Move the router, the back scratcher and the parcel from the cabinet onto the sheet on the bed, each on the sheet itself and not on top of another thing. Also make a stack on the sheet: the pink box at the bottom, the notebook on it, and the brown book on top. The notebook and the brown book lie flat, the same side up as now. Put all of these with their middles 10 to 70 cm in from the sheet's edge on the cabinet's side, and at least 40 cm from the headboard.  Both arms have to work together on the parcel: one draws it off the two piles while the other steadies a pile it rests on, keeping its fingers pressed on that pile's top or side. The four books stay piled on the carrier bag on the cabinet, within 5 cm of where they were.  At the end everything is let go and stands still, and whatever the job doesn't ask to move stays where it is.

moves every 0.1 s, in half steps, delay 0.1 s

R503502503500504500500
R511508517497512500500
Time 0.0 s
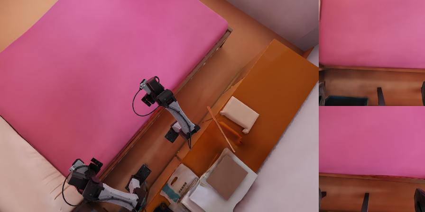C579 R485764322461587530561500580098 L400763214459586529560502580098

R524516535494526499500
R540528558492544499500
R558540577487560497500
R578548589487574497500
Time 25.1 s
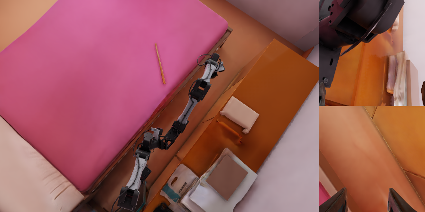C579 R612846379538592498527487405044 L518804251585546525551417477098

R517494476495510497500 L517500483501508494500
R512494480496508495500 L514500486499506496500
R512496480496508498500 L513500487500506497500
R512496480496508498500 L513502487500506497500
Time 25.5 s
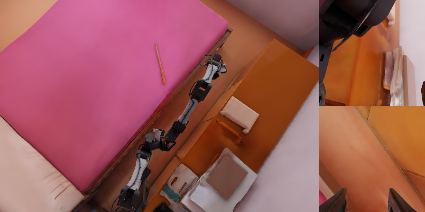C579 R614845377539592496523486404044 L520804248587545522549416476098

R512496480496508498500 L511504485499506496500
R509496485496504498500 L508502491
R505496491 L505500496
R501498494
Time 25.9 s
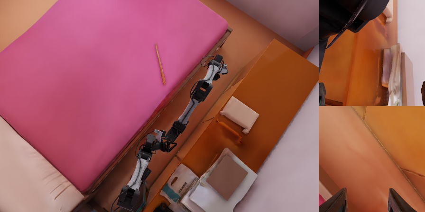C579 R616845374539592494520485403044 L522804247588544520547415475098

R502498496
R502498496
R500498497
hold
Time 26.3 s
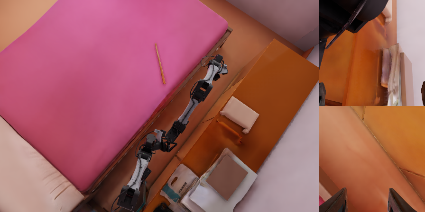C579 R616845374539592493520485403044 L522804247588543519547415475098

hold
R518492478497510497460 L517506473497510497500
R537484457499522496460 L533512449495518494500
R551478440498530494477 L545516432492524491500
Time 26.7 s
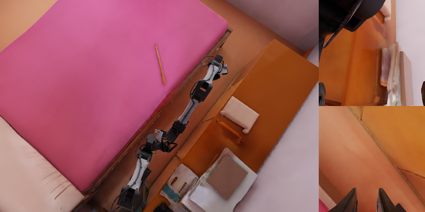C579 R617844373540591492518483403011 L523805245589542517546415474098

R560474428498536494500 L545512426491526489500
R559474423496536493500 L541506427490526488500
R548476427495534494500 L538504427490524488500
R543478426495534494500 L533506424490526488500
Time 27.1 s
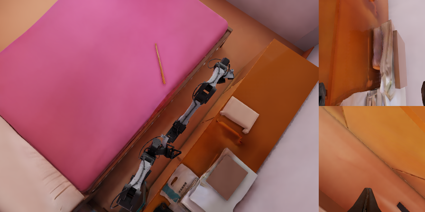C579 R628840360541590483498482402000 L531808230592538499537411473098

R541478424495534494500 L530506421488526489500
R540480423495534494500 L527504423490526490500
R539478419495534494500 L525502427490526490500
R538478417495536494500 L524502428488524489500
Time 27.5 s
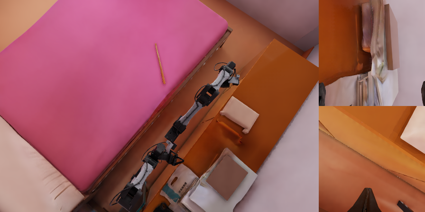C579 R635837349540588474481480404000 L536810217592534482529408474098

R536478418495534494500 L522502433488524489500
R533480418494536492500 L539498453487522490500
R531482415492536494500 L555492473488518489500
R528482415492534494500 L565490488488516489500
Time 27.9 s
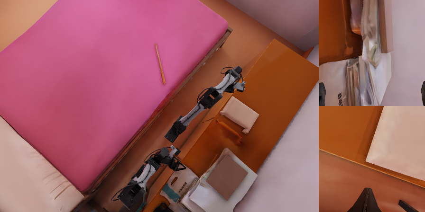C579 R641834338538586466465480409000 L540813207590530469524405478098

R526484412492534494500 L579484502491514486500
R523488408491536495500 L591482510493512482500
R520486411491534495500 L594486510492512484500
R520486411491534492500 L589496501490512485500
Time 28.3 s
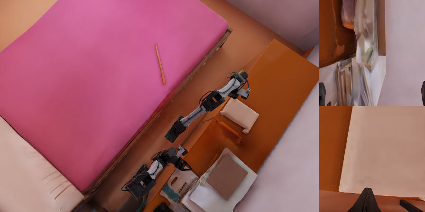C579 R646830325534584458448480417000 L551816205587525458520403484098

R516492406489534493500 L587500496490512485500
R513494409489534493500 L585506490490512485500
R510492406488536495500 L577512483491512486500
R510492406488536495500 L570516478491512486500
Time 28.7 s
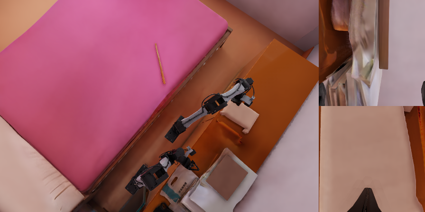C579 R651828309529581449432480430000 L565822202584518448515402491098

R510494409488534495500 L563516476490512488500
R505506405486534496500 L550512482493508488500
R501516403485534497500 L537504488495506491500
R500518406486534499500 L526498494498504491500
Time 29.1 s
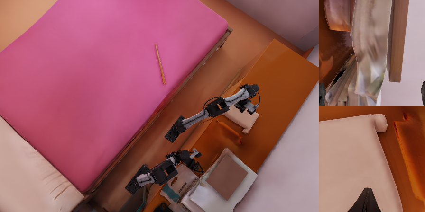C579 R654823295525577442419484444000 L572828197580513442513401496098

R499522405485534497500 L521492501499502493500
R501526403485534497500 L515492503501500494500
R498534406484534500500 L509494505
R495540406484534500500 L511494507
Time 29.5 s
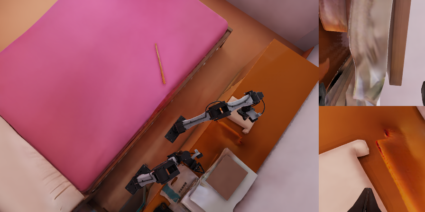C579 R656821283520574436410488458000 L574827196580511441511401496098

R495546406486534499500 L509496505
R493550410484532500500 L508496506
R490552410484532500500 L508498506
R489554408483532501500 L507500505
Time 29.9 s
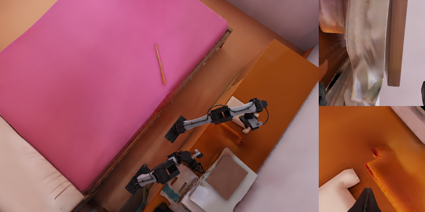C579 R657821268513570430403494475000 L574826196580510441509401496098

R486552411483532501500 L504500505
R482552409484532503500
R476550408483530504500
R472552412484530506500
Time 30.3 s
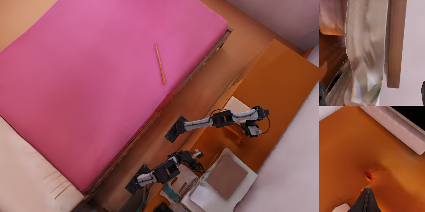C579 R656823252503566425400499495000 L575826197580510441509401496098

R468550420484526508500
R467552431485522513500
R468550446487518516500
R470548457490514516500
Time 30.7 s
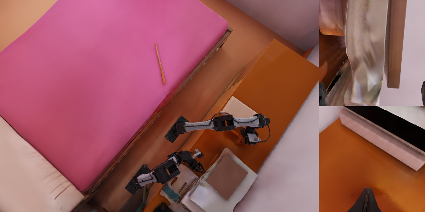C579 R654824242496562422400502507000 L575826197580510441509401496098

R471546465490512516500
R471542472493510516500
R474544475493508516500
R474546478494508518500
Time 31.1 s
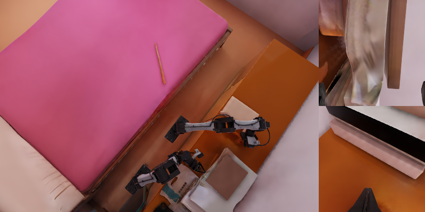C579 R652824237491560420401503513000 L575826197580510441509401496098

R475546479494506518500
R475546479494506518500
R475546479494506518500
R476546483495504519500
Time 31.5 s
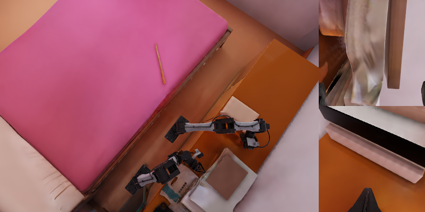C579 R651824234489559420401504516000 L575826197580510441509401496098

R477546488495502519500
R481546492497502521500
R481546495497500521500
R481546495498500520500
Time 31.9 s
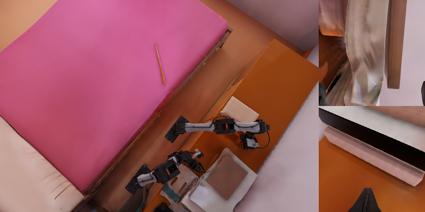C579 R651825233488558420402504518000 L575827197580510441509401496098

R479544497498500520500
R482542497498500517500
R486532496499500514500
R490514498498500507500
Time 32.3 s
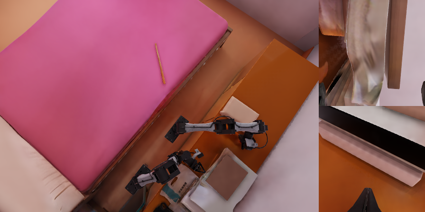C579 R649829233484557419402498518000 L575827197580510441509401496098

hold
R500494500
R503492500
R503492500
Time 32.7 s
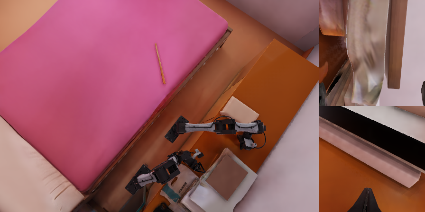C579 R648831232483555419402495518000 L575827197580510441509401496098

R503492500
R503492500
R503492500
R503492500
R503492500
R503492500
R495502497500500503500 L506500495
R488512495501500507500 L512500490
R470534486501500520500 L524500482
R457552479501500530500 L534500475
R466544481501500523500 L529502479
R471542480501500520500 L529508481
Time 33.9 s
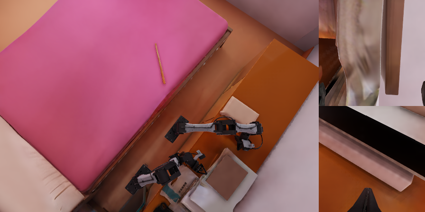C579 R643835230476554419403486519000 L578825194580509441508400494098

R475544482501498517500 L529514481495498504500
R478544479501498514500 L536516478495498504500
R485538479502498509500 L537518472497498505500
R497524484 L528516480
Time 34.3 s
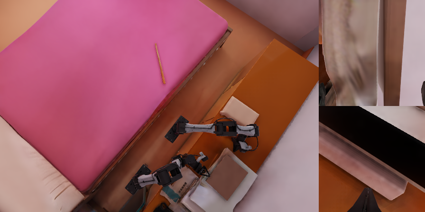C579 R638841227471551419405476519000 L584825190580509440507400495098

R500518487 L524514485
R502514490 L522516489497496505500
R500512490 L522518489497498505500
R504506489 L517518489
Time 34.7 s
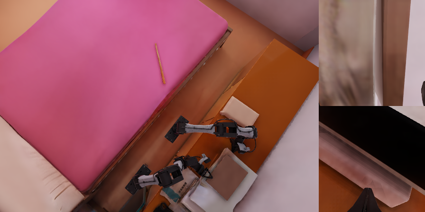C579 R636844225470551419405475519000 L587824188580509441507400494098

R503502487 L514518491
R504498486501498494500 L511518491
R504498486501498494500 L511518491
R504498486 L509518492
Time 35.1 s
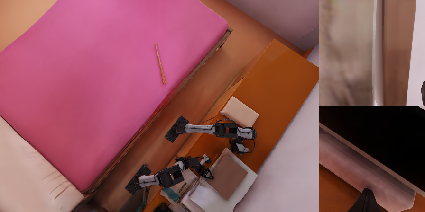C579 R635845224471551419405475518000 L589824187580509441507400494098

R503500485 L506518495
R501498486 L503518497
R501498489 L503518497
R501496489 L502518496
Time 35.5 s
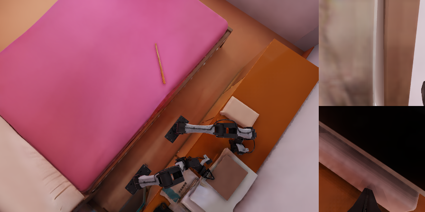C579 R636846223472552419405476518000 L589825187580509441508400495098

R500496487 L502514496
R500496490 L500508497
R500496490
R498496491
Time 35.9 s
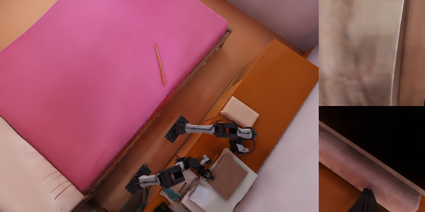C579 R636846223472552419404476517000 L589827186580510441510401496098

R498496491
R496496493
R498496494
R498496494
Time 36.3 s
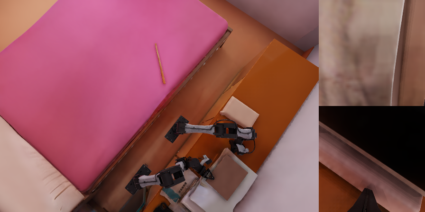C579 R636846223473553419404477517000 L589827186580510441510401496098

R496496495
R496496495
R496496495
R496496495
R496496495
R496496495
R497496497
R497498497
R497496497
R497498497
R497498497
R497498497
R497498497 L500498500500500500460
R497498497 L500500500500500500460
R497498497 L500500500500500500460
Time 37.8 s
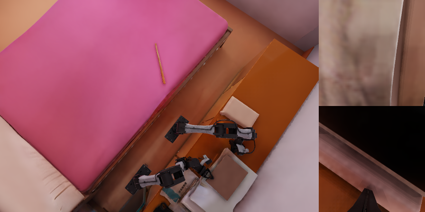C579 R636846223473553420404477517000 L589827186580510441510401496060

R497498497 L500498500500500500460
L500500500498500501460
L500504500498498504460
L500504500498498504460
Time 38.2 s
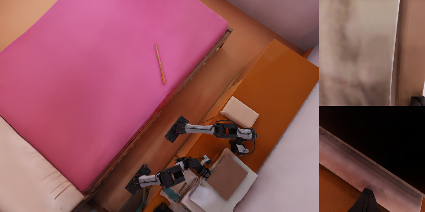C579 R636845222472553420404477518000 L589826186580509441507400494054

L500504500498498504460
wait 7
R500500500 L498502501
R500500500 L496498501
R499500498 L494496502
L491492505
L487488506
R499502498 L485484507
